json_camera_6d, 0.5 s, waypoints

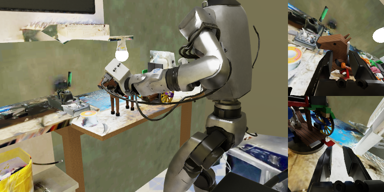R 115 -54 1030, -95 21 21, 8 -49 87, 22. L -105 -38 779, -63 -5 77, 57 -71 42, 33. Camera 302, 0 -96 -29
{"right": {"position": [0.115, -0.054, 1.030], "rotation": [-0.287, -0.846, -0.449, 0.079, -0.488, 0.870], "gripper": 0.022}, "left": {"position": [-0.105, -0.038, 0.779], "rotation": [-0.523, -0.705, -0.480, 0.569, -0.707, 0.419], "gripper": 0.033}}

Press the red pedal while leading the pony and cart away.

{"right": {"position": [0.104, -0.051, 1.032], "rotation": [-0.285, -0.841, -0.460, 0.077, -0.498, 0.864], "gripper": 0.023}, "left": {"position": [-0.105, -0.038, 0.779], "rotation": [-0.534, -0.702, -0.470, 0.564, -0.711, 0.421], "gripper": 0.000}}
